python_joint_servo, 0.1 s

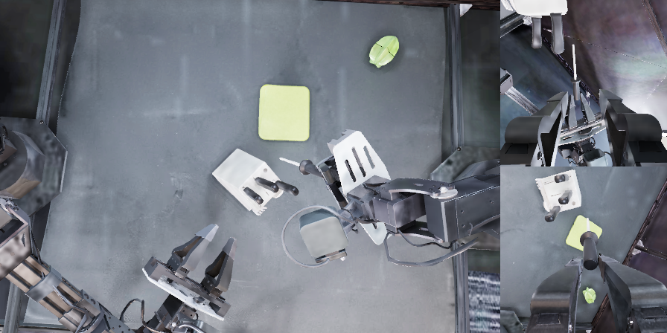R joints 20 -16 10 -29 77 -14, -24 -117 292, 32 45 -84, 71 48 53, 14. L joints -43 31 5 87 101 -90, -122 31 212, 83 -54 10, 39 71 59, 34. Camera -164 -12 973, 20 1 -98, 6 -100 1
right.servo_j([0.355, -0.280, 0.174, -0.505, 1.337, -0.246])
right.gripper.move(0.014)
left.servo_j([-0.756, 0.539, 0.093, 1.527, 1.765, -1.571])
left.gripper.move(0.034)

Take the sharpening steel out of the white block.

right.servo_j([0.334, -0.270, 0.137, -0.494, 1.320, -0.083])
right.gripper.move(0.000)
left.gripper.move(0.033)
